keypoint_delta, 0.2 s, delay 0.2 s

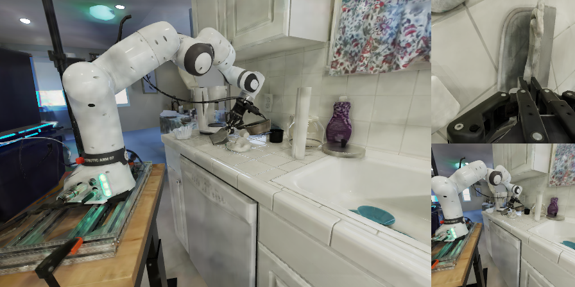R 59 227 1071, -54 84 -8, -83 -54 -13, 9. Camera 289, -1 28 96, 100 5 0

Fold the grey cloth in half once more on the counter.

R500500499518511504482488498
